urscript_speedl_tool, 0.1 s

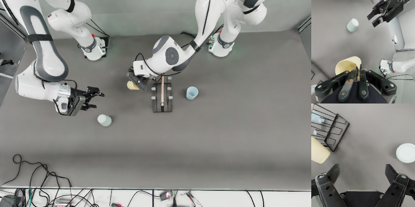R -351 729 286, 56 82 11, -64 51 -57, 85. L -169 718 417, -62 77 15, -65 -61 45, 4. Camera 940, -4 94 34, 100 4 0

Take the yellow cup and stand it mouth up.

speedl(in_tool([0.015, 0.159, 0.035, -0.81, -0.44, -0.36]), a=5) # right
rq_move(0) # right
speedl(in_tool([-0.018, -0.004, 0.097, 0.83, -0.36, 0.35]), a=5) # left
rq_move(255) # left
